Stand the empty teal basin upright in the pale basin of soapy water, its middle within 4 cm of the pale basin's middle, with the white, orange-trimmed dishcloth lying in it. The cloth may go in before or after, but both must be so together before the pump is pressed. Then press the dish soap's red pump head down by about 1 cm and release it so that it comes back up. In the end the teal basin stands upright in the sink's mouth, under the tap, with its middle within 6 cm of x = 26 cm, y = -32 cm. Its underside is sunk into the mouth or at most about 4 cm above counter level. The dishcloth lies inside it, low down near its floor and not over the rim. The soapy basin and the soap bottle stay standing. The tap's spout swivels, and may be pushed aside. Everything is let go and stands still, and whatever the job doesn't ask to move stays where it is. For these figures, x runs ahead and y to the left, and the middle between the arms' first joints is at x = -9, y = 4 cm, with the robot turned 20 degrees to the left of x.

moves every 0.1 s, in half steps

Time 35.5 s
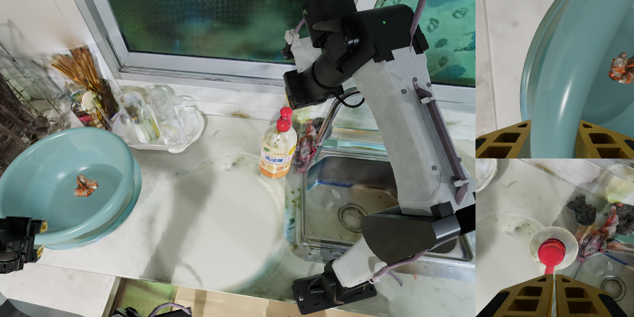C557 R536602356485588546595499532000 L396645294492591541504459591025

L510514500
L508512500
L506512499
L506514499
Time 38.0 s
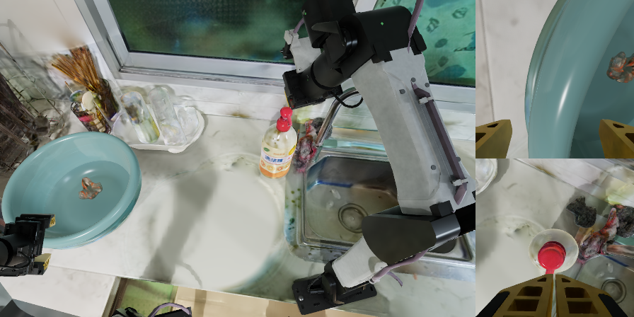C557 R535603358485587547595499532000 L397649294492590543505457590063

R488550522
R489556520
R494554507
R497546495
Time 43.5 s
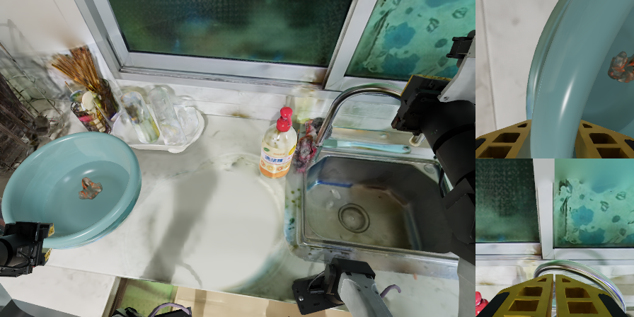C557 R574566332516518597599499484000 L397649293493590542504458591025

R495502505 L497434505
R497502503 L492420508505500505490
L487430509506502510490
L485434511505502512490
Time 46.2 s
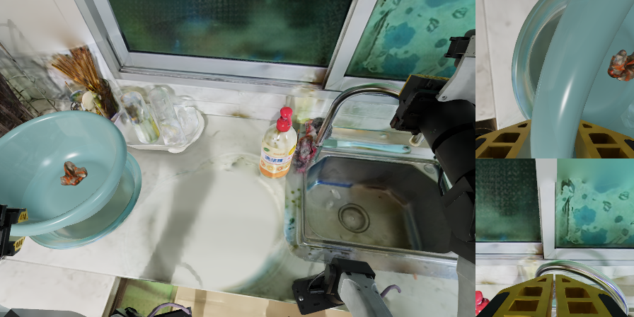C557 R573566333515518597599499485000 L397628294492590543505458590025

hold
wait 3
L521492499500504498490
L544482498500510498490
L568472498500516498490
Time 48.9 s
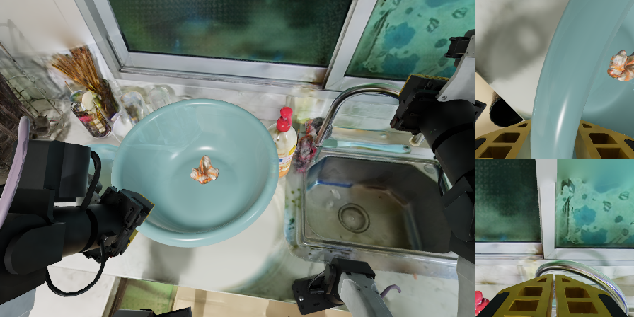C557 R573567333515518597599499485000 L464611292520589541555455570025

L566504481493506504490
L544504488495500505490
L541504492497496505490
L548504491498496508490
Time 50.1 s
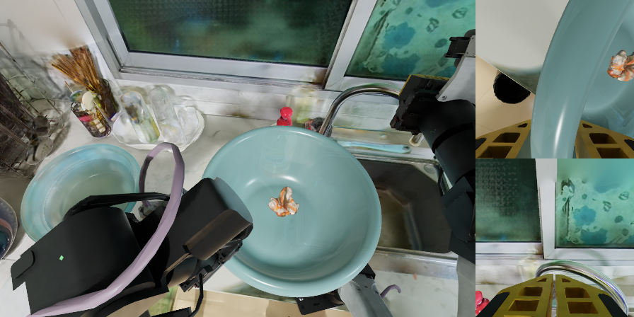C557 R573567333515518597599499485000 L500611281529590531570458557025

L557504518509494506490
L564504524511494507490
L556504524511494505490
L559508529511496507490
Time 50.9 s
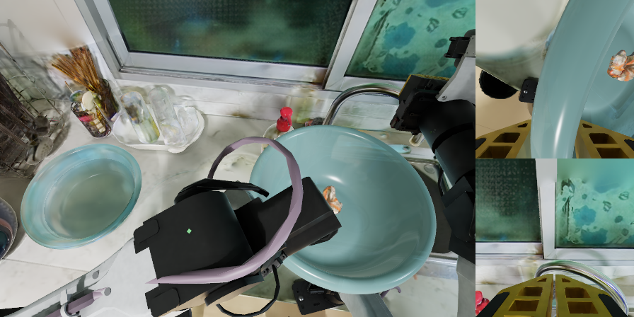C557 R573567333515518597599499485000 L522611284532590530571456555025

L553512538509500506490
L552520542508504510490
L552526548505508512490
L545522544506508510490
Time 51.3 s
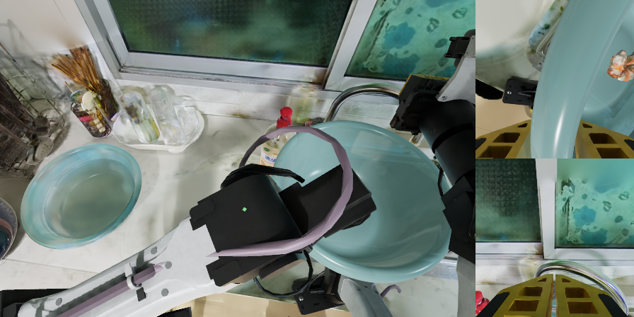C557 R573567333515518597599499485000 L532613288533590529573456553025

L532538555504510516490
L519548566505512520490
L514540561506510518490
L508552562505514522490
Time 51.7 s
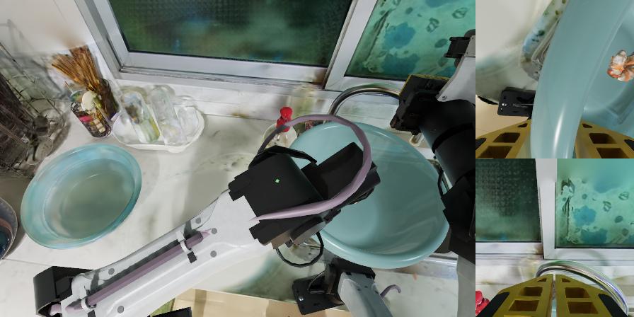C557 R573567333515518597599499485000 L536618295529592527578461550025

L505558563503518521490
L501550556504514517490
L514558553504516516490
L526564545505518514490
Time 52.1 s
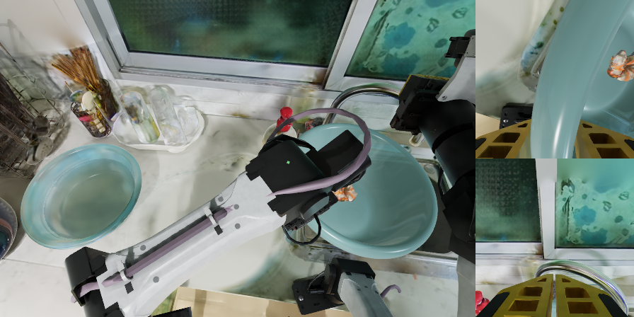C557 R573567333515518597599499485000 L539625303527593526582464544025

L521558538503514511490
L529566532501512511490
L540566530502512507490
L533560527502510507490
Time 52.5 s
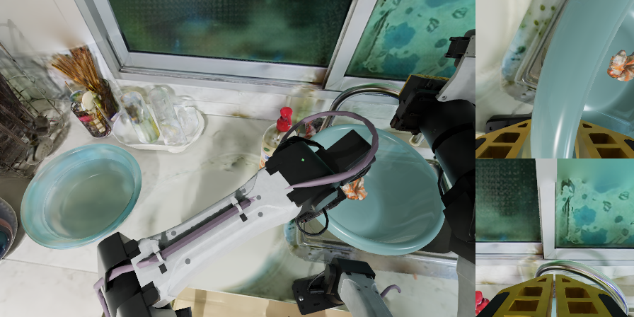C557 R573567333515518597599499485000 L546631308530592525584462538025

L533568525501510506490
L543568527501510502490
L534562523501508504490
L529576524498508508490
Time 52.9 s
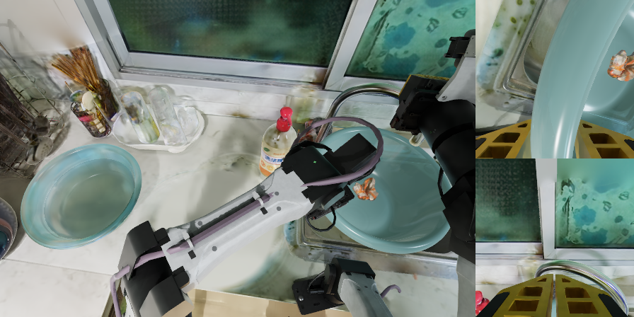C557 R573567333515518597599499485000 L554637311535591524584459534025

L536578531501508504490
L530564530501506502490
L523572532501506506490
L525576541501506506490
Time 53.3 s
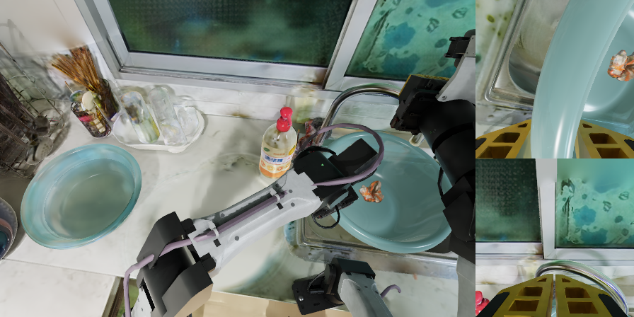C557 R573567333515518597599499485000 L561645314538590523584456531025

L521566538501506504490
L523572539501506506490
L527568540503506503490
L528556536504504501490
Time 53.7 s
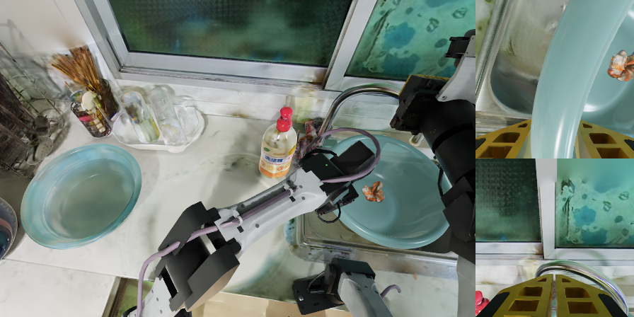C557 R573567333515518597599499485000 L566654319540589522585455529025

L520560530503504505490
L518556527502504507490
L520554528503504505490
L515550524502502507490
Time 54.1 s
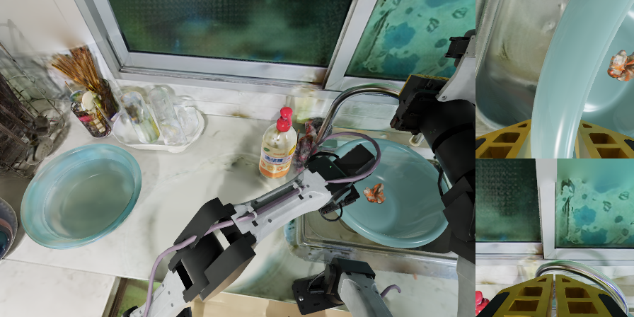C557 R573567333515518597599499485000 L570661322540589521585456527025

L507540520502502507490
L506536518503502505490
L504534516503502505490
L505534514503500505490
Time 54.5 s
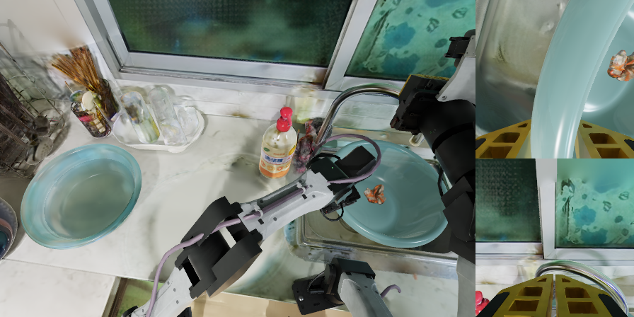C557 R573567333515518597599499485000 L572664323540589521586456526025

L505538514502500507490
L505538514502500507490
L505538512504500507490
L504534509504500507490
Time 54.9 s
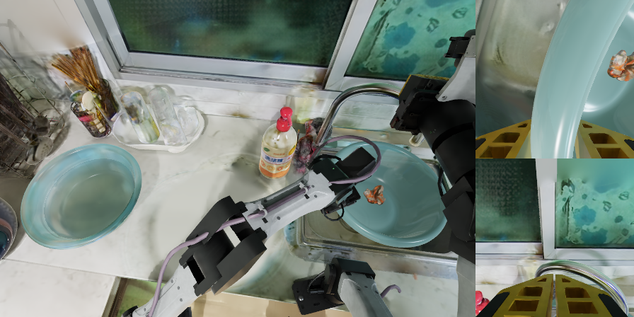C557 R573567333515518597599499485000 L573666324539590520586456527025

L500528510504500507490
L497522512504500507490
L497520512504500507490
L496522509504500507490
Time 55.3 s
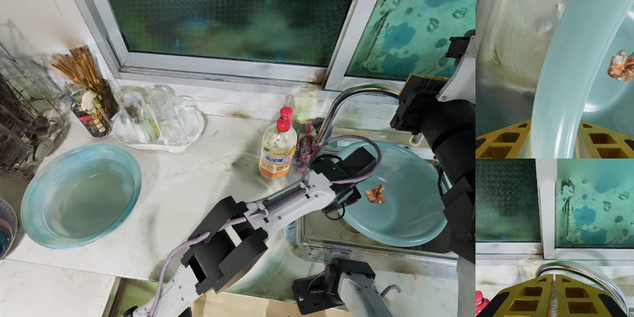C557 R573567333515518597599499485000 L574666324540589521586455526025

L494526509502500507490
L492526506502500509490
L493518504502500507490
L495506505
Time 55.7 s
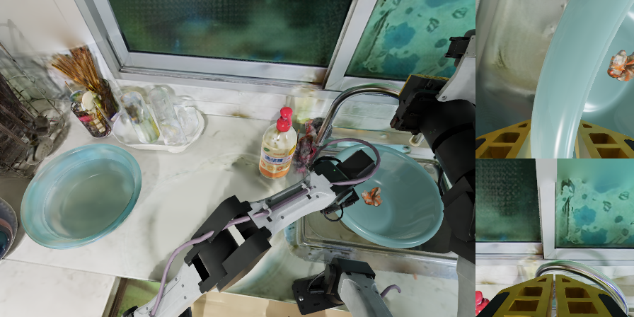C557 R573567333515518597599499485000 L574670325537590521587458526025

L497496503
L498494501
L500494500
L500494500
L500494500
L500494500
L500494498
L500494498
L500494500
L500494500
L500496500
L500496498
L500496500
L500496500
L500496500
L500496500
L500496500
L500514500
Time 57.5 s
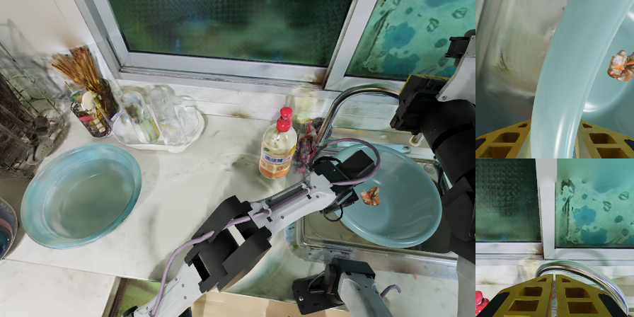C557 R573567333515518597599499485000 L574670325537590521587458525025

L500534498
L499550498499500498490
L490562491
L488558491495500505490
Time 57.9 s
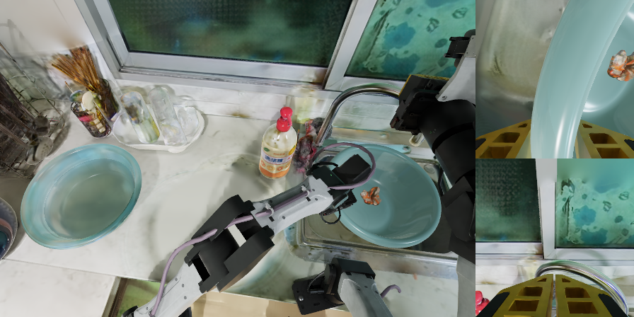C557 R573567333515518597599499485000 L575674326539589523586456525025

L492546492
L491546494
L490550491495500505490
L488554491495500505490
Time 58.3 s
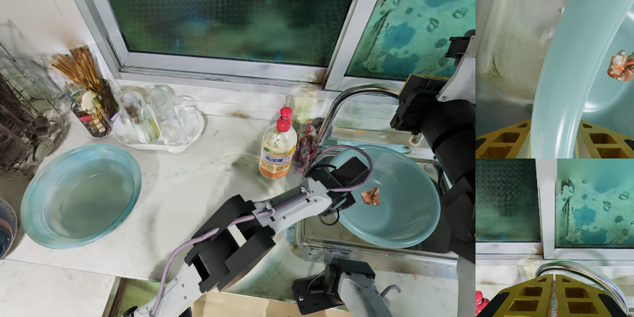C557 R573567333515518597599499485000 L575676326541588524586454524025

L488556489495500505490
L488558489492500506490
L486554490492500506490
L488550491492500506490
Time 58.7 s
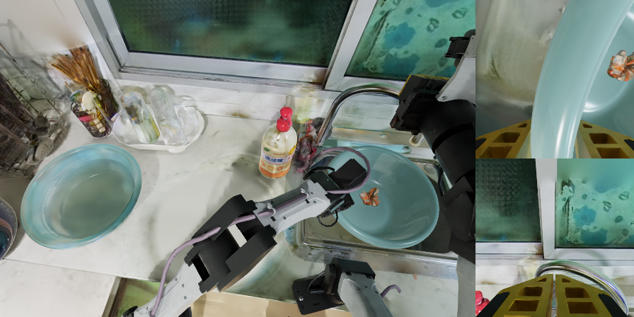C557 R573567333515518597599499485000 L575678326541588524585454524025

L488550489492500506490
L488550489492500506532
L488550489492500506532
L485552486492500508524
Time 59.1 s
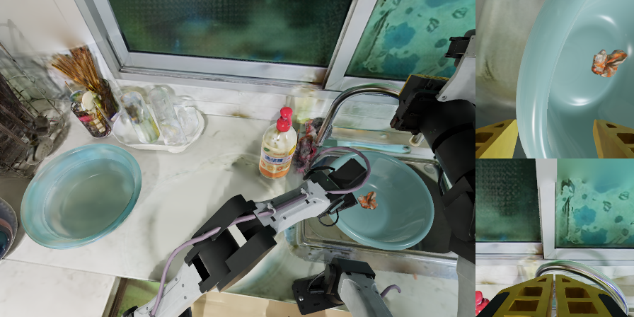C557 R573567333515518597599499485000 L576677326543587525584452523055

L479554485491500512500
L482546487491498510500
L488538491494498509500
L489532493494500507500
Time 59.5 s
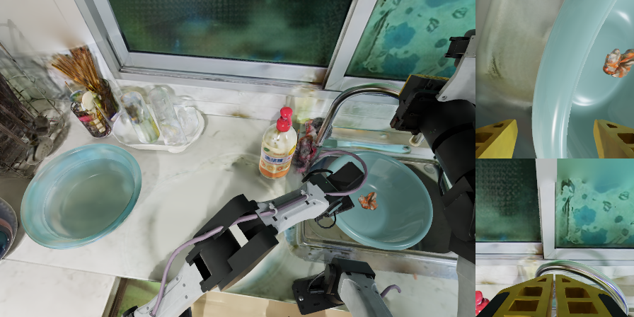C557 R573567333515518597599499485000 L575681325540589523586455525055

L491522494497500505500
L497508497
hold
hold
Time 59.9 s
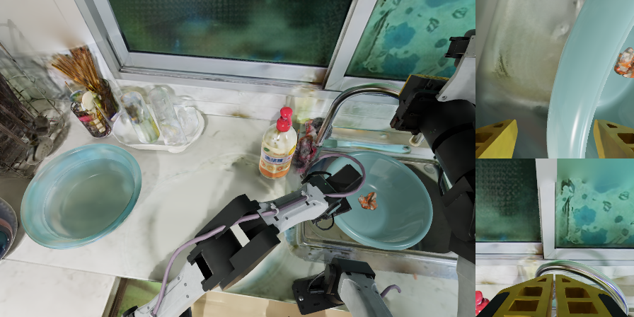C557 R573567333515518597599499485000 L573684324539590521587457526055

L501496502
L501496502
L501496502
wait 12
L502496500
hold
hold
hold
hold
L497480497
L491464494
L482430487
L477396484
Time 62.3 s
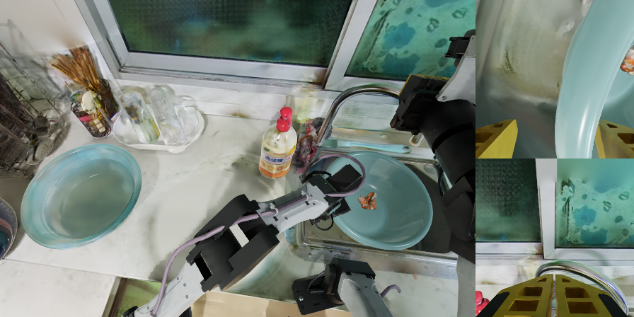C557 R573567333515518597599499485000 L571682323536591519588460526055

L472364481505500495500
L472352479506500491500
L473362477506500493500
L475376477506500493500
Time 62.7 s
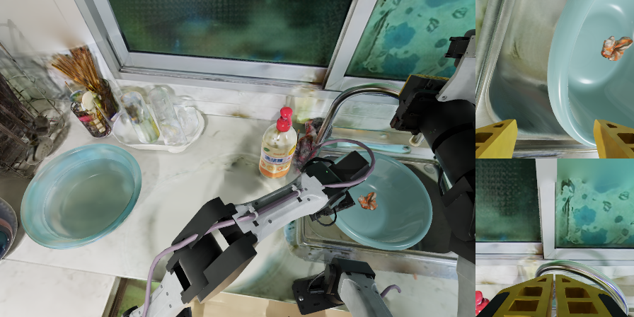C557 R573567333515518597599499485000 L567665320537591519587459526055

L483400484506500493500
L492408492506498491500
L499426498506498491500
L502440500508498492500
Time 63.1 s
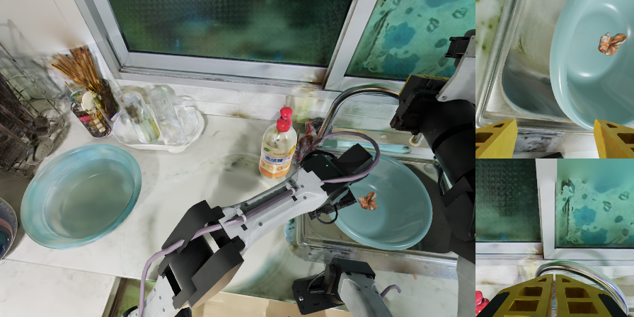C557 R573567333515518597599499485000 L564657318536592519588460527055

L502452500506498491500
L500454500506498491500
L500456500506498491500
L500456500506498491500
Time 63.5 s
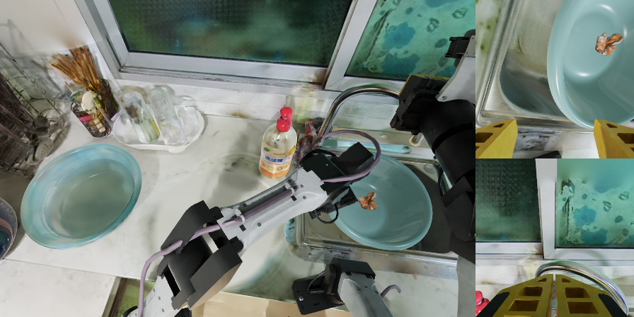C557 R573567333515518597599499485000 L564654318537591519587459526055

L500462500506498493500
L500480500
hold
L500508500
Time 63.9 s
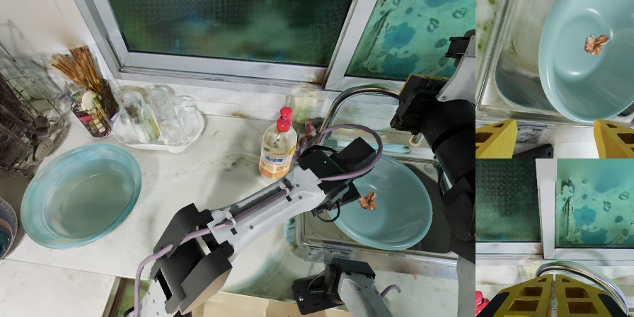C557 R573567333515518597599499485000 L564650318540589521586456526055

L500508500
L500508500
L500508500
L500508500
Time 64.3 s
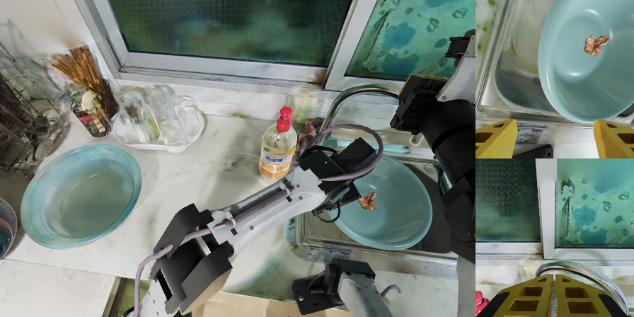C557 R573567333515518597599499485000 L564650318539589522586456526055

L500508498
L499508498
L498508500
L498508500
L498508500
L498508500
L498508500
L498508500
L498506500
L500504500
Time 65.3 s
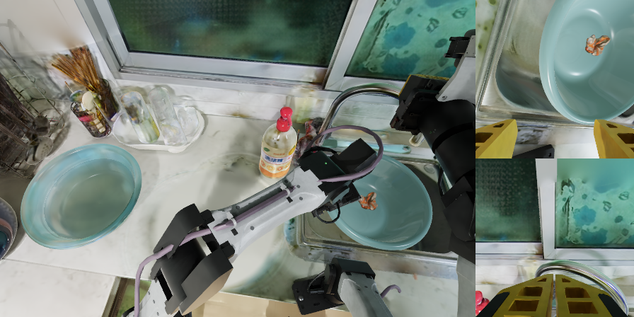C557 R573567333515518597599499485000 L564650318539589522586456526055

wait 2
R500500500500500500540
R500500500500500500540
R500500500500500500540
R500500500500500500527
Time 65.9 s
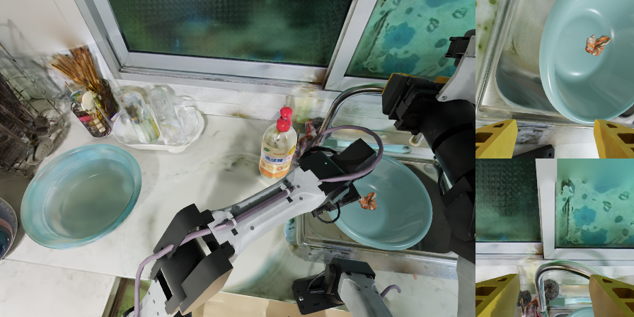C557 R573567333515518597599499485056 L564650318539589522586456526055

R500500500500500500516
hold
hold
hold
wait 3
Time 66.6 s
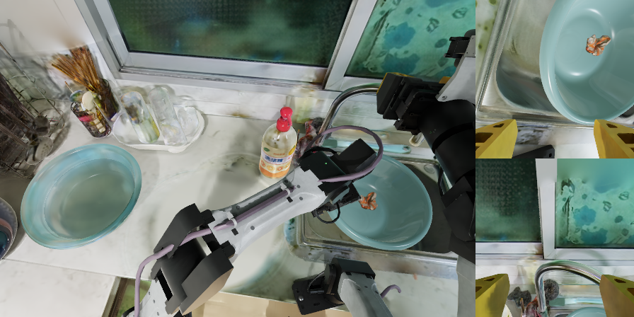C557 R573567333515518597599499485065 L564650318539590522586456526055

hold
hold
hold
hold
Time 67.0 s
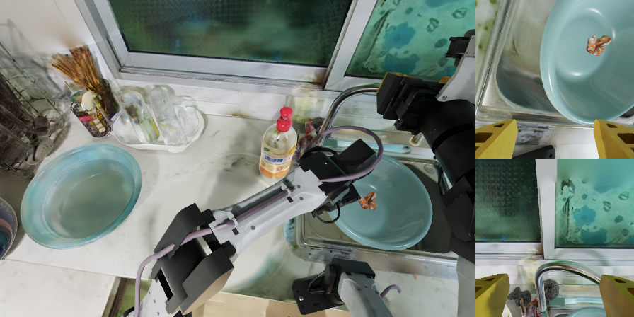C557 R573567333515518597599499485065 L564651318539590522586456526055

hold
hold
hold
hold
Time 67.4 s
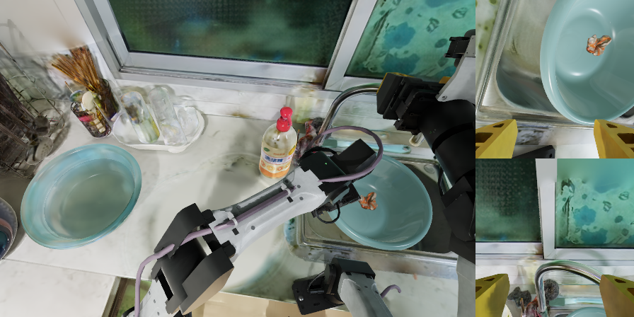C557 R573567333515518597599499485065 L564651318539590522586456526055

hold
hold
hold
hold
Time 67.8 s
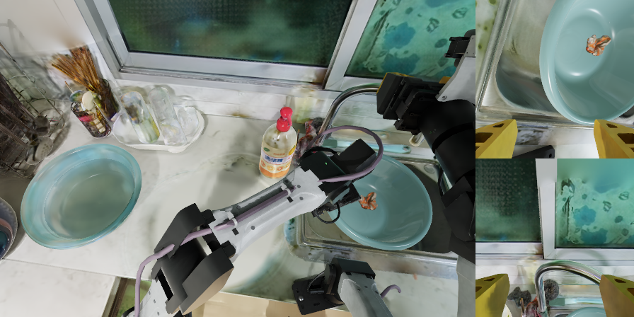C557 R573567333515518597599499485065 L564650318539589522586456526055

done
